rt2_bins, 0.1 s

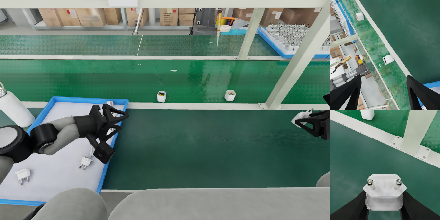R 442 -436 83, 71 39 -58, 48 -88 -1, 35. L 387 196 150, 54 -68 -50, -13 51 -85, 58. Base. Camera 64 59 539, 69 0 -72, -1 -100 -1

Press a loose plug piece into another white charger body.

0 128 109 127 128 129 114 255 119 136 122 144 127 116 89 128 128 128
